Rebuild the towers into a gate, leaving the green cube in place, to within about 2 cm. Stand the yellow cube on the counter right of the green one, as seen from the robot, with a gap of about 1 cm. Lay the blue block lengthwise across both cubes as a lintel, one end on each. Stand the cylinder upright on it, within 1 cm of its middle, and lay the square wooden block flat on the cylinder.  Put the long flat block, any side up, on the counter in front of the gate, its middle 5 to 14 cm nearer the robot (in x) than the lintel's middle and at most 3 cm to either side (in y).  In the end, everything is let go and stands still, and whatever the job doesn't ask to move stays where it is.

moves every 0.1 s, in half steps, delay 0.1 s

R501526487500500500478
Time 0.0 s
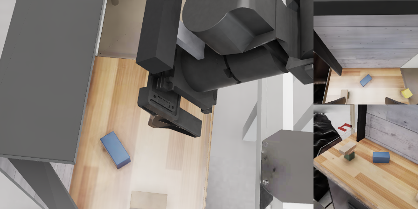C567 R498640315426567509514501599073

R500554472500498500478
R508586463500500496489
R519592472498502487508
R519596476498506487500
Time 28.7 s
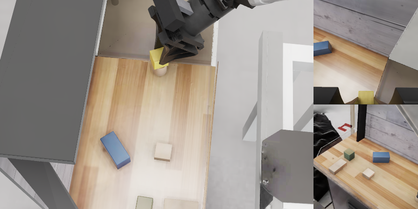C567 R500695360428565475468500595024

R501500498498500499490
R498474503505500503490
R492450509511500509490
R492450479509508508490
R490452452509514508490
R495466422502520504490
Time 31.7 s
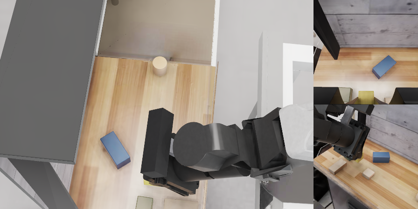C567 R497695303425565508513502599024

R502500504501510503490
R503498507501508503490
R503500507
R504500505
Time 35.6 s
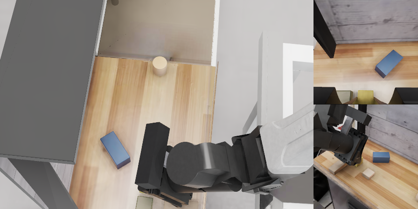C567 R495703302425565512517502598029

hold
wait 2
R485456498499500513500
R471412499499500529500
R465406507499486525500
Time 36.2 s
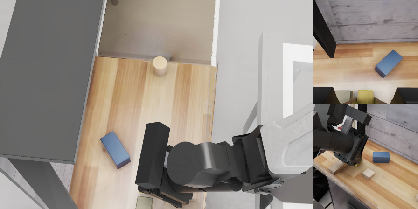C567 R495701302424564512517502598030

R472426516501472514500
R475458522504458500540
R463460522505450503540
R452454518505442508530
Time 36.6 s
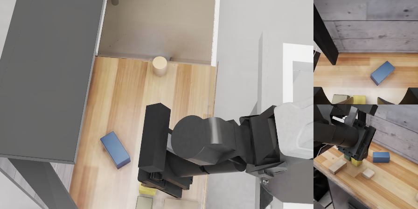C567 R493694306422562506509503600055

R452460518505440508508
R456474518505438503500
R459484517505438503500
R465482507503452507500
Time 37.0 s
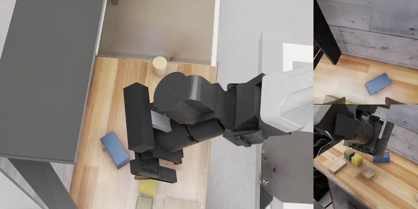C567 R489692311424564488486502599073

R465482507504454509500
R469484509502458508500
R468486518503462507500
R471482513504470509500
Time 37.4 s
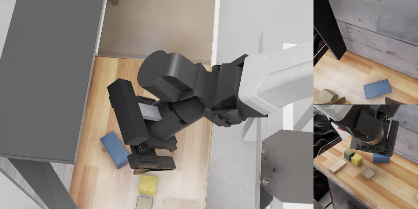C567 R487693313429566474468503595073

R470480510503472511500
R472484511503474511500
R472488518502476508500
R474490519502476508500
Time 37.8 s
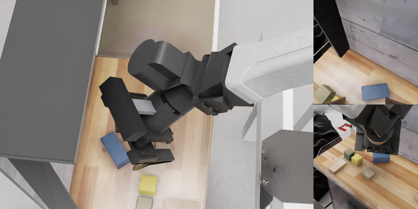C567 R485694314433566467457502590073

R471486520502476508500
R473484514503480511500
R475480511502486513500
R479482508501490510500
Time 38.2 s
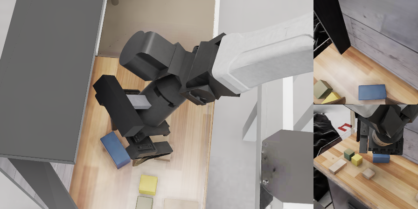C567 R484695315437567461450502586073

R480482509499494509500
R479482511499496509500
R482484510500496507500
R485486510500498507500
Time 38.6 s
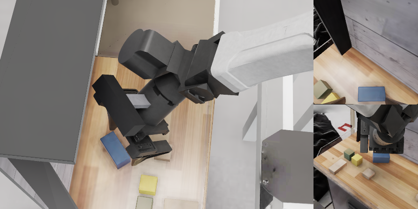C567 R483694316436566460448501585073

R491492504
hold
hold
hold
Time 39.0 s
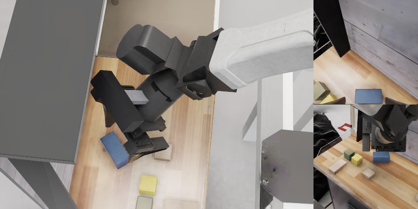C567 R482693316436565459447500585073

hold
hold
hold
hold
hold
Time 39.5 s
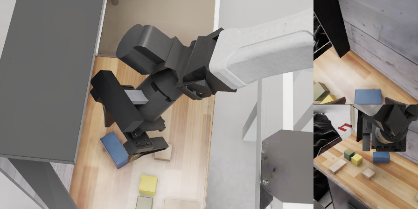C567 R482692316435564459447500585073

R496518502
R495530501499500497500
R497542501
R498538499
R498522499
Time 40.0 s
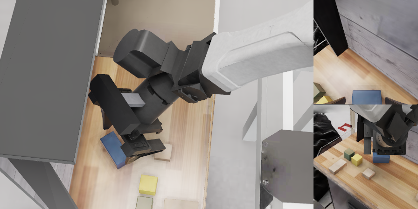C567 R481697317436565459447500585073

R498516499
R501516498
R501522498
R504524498499500495500
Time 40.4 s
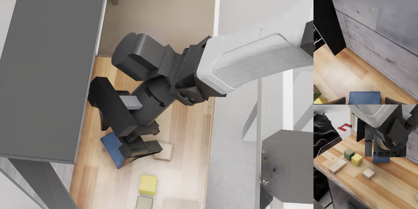C567 R480699317435564459447500585073

R505524496
R502518497
R499510497
R499504497
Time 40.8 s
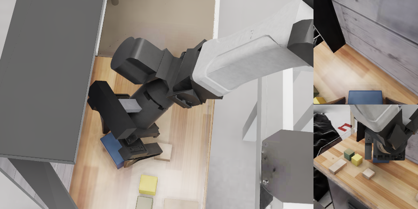C567 R480703317436565459447501585073

hold
hold
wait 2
R501502498500500500472
R501502498500500500472
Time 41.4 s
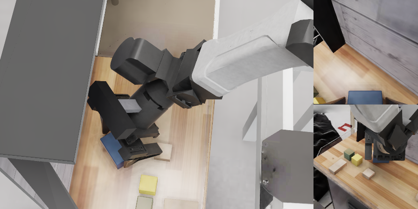C567 R480703317436565459447501585067

R501502498500500500485
R504504498499500497490
R503504499499500497490
R503504499501500498490
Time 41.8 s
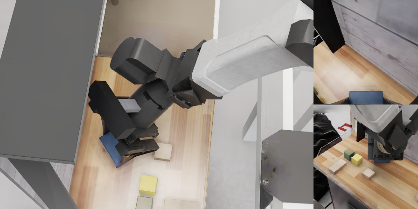C567 R480703317436565459447501585056

R495478501501500505490
R487452506504500512490
R495434497503514511490
R503416488503528511490
R520420475500540507490
R541444464497548498490
R554474460492552490490
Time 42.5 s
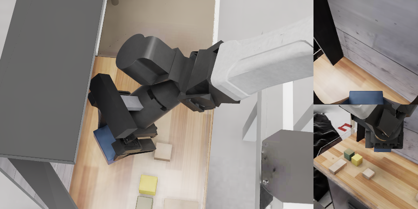C567 R479691314428561468456495590056

R558486462492556490490
R557492467492558493490
R556494469493560496490
R542498488495546497490
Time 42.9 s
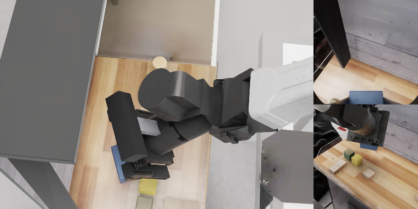C567 R486688306425563482476499597056

R540500492495544497490
R537500492497542498490
R542500485497540498490
R535500493498530499490
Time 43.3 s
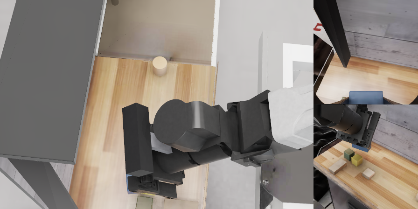C567 R490688301423564495494501600056

R532502501498528499490
R532504501498526499490
R534504495498522499490
R533504496498520499490
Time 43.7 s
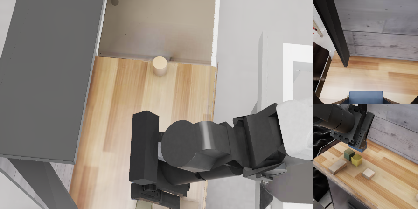C567 R492688299423564503505501600056

R532504498498520499490
R532504498498520499490
R532504498498518499490
R527504502498514499490
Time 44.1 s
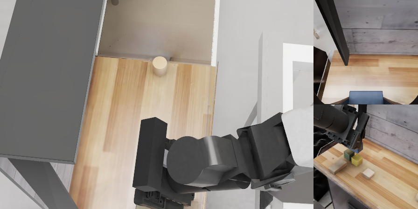C567 R494688297424565508512501599056

R524502507498510499490
R522504506499508497490
R520502505
R517502503
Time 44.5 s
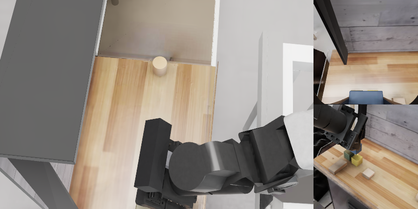C567 R496688297425565511516502599056

R514500504
R514502504
R511504502
R507504500
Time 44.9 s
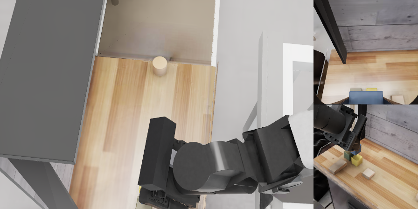C567 R497688298425565512517502598056

R503502499
hold
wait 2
R496512500
R491522499
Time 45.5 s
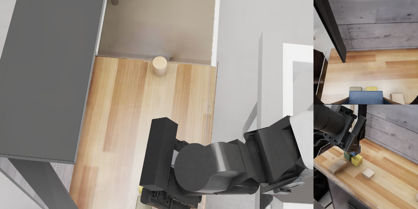C567 R498688298425565512518502598056

R489530498
R494536499
R497532501
R494526499
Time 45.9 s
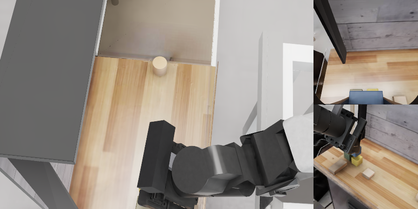C567 R496691298425565512518502598056

R491524499
R491526499
R491528499
R494524499
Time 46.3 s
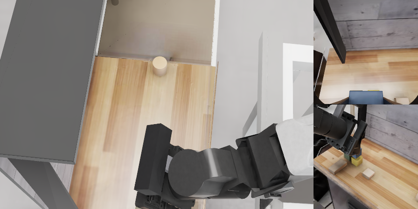C567 R495693297425565512518502598056

R497518501
R498512499
R498512499
R498512499
R498512499
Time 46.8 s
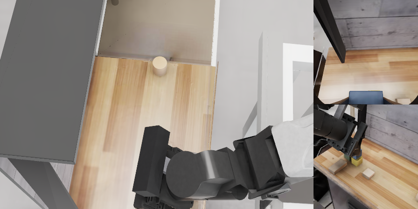C567 R495694297425565512518502598056

R500510500
R498506499
R500504500
hold
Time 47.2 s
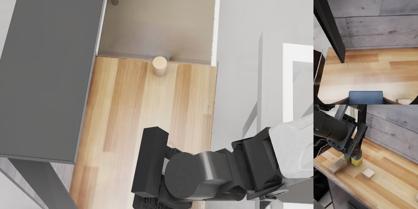C567 R494695297425565512518502598056

hold
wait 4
R500502500500500500519
R500502500500500500519
R500502500500500500514
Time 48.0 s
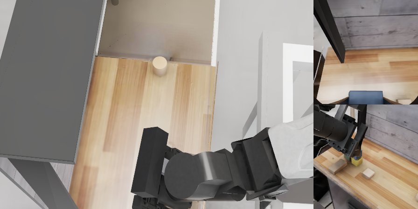C567 R495696297426566513518501598068

R498492499
R498492499
R498492499
R492466498498500511500
R486442496496500519500
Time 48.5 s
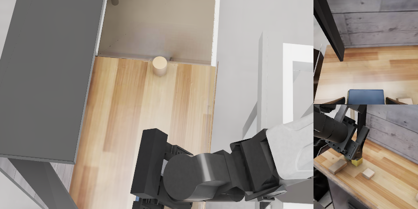C567 R495696297426566513518501598074

R479420496496500526500
R479416496495500527500
R492432525498500515500
R503444553499502506500
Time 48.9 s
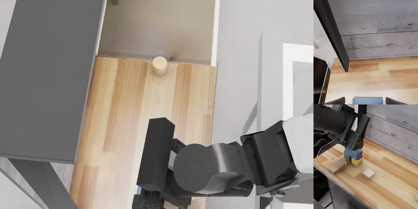C567 R492686297419557511518506598074

R507454570500500500500
R502460574502498501475
R500462573502494501475
R499462574502492501488
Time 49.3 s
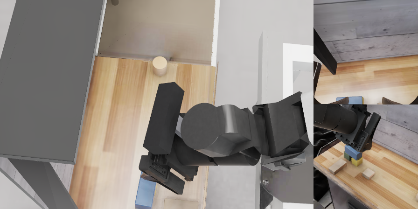C567 R496682309421559516523505597051

R497464575501492503508
R491462576502490504500
R490464578504490505500
R486466550503488507500
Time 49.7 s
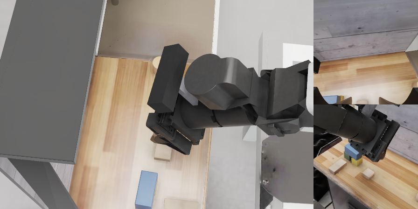C567 R499682324424563517526504597049

R489476549502488504500
R493488559502490501500
R496494580503494499500
R496500584504494500500
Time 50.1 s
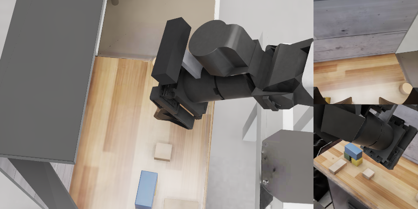C567 R501682334424563517525504597049

R494502583504492500500
R493502577503490502500
R486492557504490505500
R483490551506490506500
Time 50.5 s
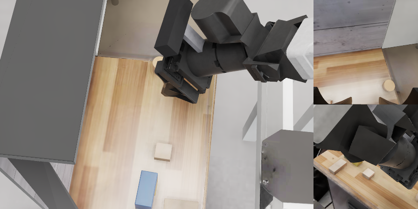C567 R504687346428567517527504596049

R481488547506492506500
R483490551506494506500
R485490545506496506500
R484488542506496506500
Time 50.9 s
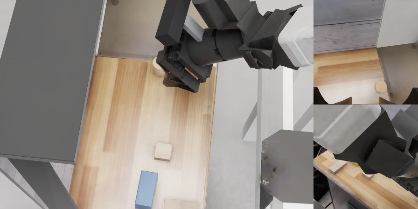C567 R504689351428567516525504597049

R484486537506496506500
R483484536506496506500
R484484535506496506500
R484484535506496506500
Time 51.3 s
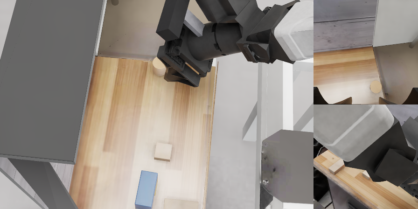C567 R505691354428568516525503597049

R485486536506498506500
R483482532505498508500
R483480525505498508500
R482478522505496508500
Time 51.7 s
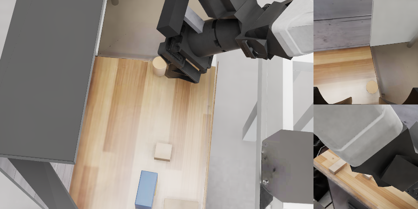C567 R505692356429568517525503597049

R480478521505496508500
R483480520506498506500
R482480522504498505500
R487482518504498505500
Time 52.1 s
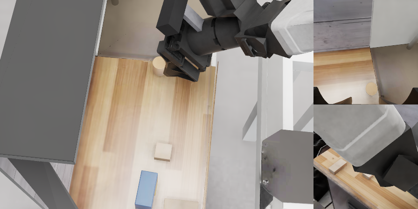C567 R504691357428567517524502597049

R492490509
hold
hold
hold
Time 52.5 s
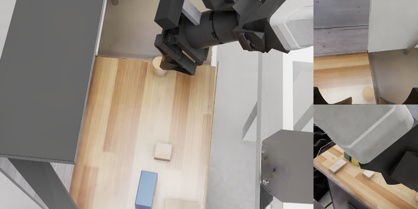C567 R503689359426565517523501597049

R495524504
R491540506
R493552503
R499552497
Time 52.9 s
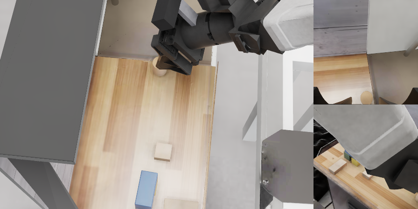C567 R501692361425564518523500597049

R504538493
R508536491
R508534491
R508536491
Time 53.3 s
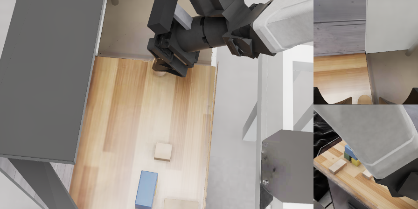C567 R499696362425563518523500597049

R510538487496500495500
R510534487
R510534487496500495500
R513536487496500495500
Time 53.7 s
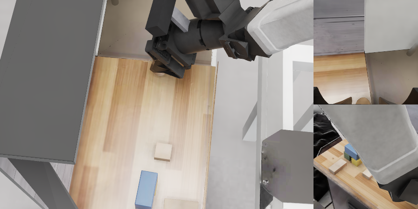C567 R498699363425563518523500597049

R514530485496500495500
R515524483496500495500
R517520484494500494500
R517520484494500494500
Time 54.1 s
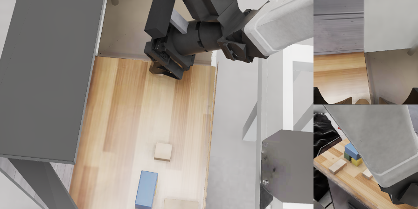C567 R498701363425563518523500597049

R515520483496500495500
R517520484496500495500
R517520484494500494500
R512514488
R506506494
R504504493
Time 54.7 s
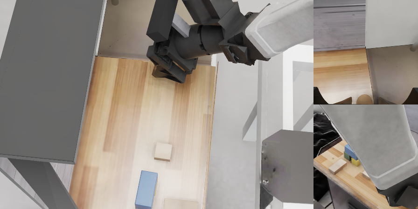C567 R499702362426565517523501597049

R503504495
R502502497
hold
hold
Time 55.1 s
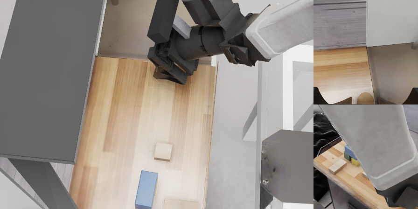C567 R500703361426565517523501597049

R498498499500500500464
R498498499502500501464
R498498499502500501478
R499498502502500501490
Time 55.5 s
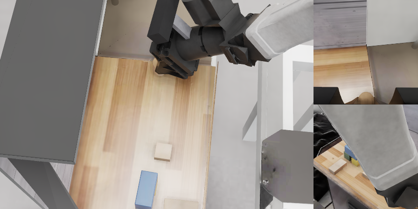C567 R500703361426565516523502597024

R499498502502500501490
R499498502502500501490
R491472506506500506490
R486446512512500512490
R486420480510496511490
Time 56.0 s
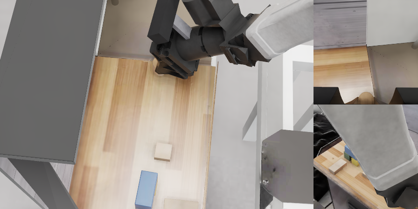C567 R500703361426565517523501597024

R488398446506492509490
R489410426506490506490
R492434425504492505490
R500458427500496500490
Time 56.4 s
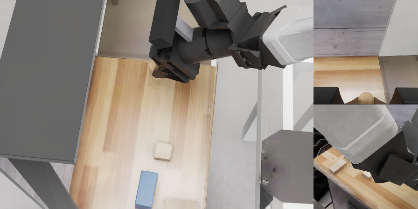C567 R498690351422562512515500599024

R505476454
R502476454502502501490
R502476447502500501490
R504476428501498498490
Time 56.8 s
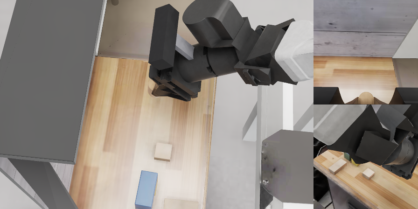C567 R498687340423563508511500599024

R499478451
R500480453502502501490
R503484445500502500490
R504484428500500500490
